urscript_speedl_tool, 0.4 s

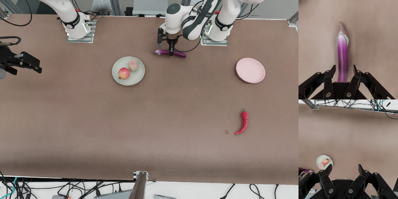R -448 490 274, 2 100 5, -100 2 -6, 89. L 160 900 674, 9 100 2, 8 -3 100, 62. Camera 932, 0 95 32, 100 0 0

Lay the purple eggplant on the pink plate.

speedl(in_tool([0.000, 0.000, 0.000, 0.00, 0.00, 0.00]), a=5) # right
rq_move(0) # right
speedl(in_tool([-0.001, 0.001, 0.019, 0.00, 0.00, -0.01]), a=5) # left
rq_move(77) # left
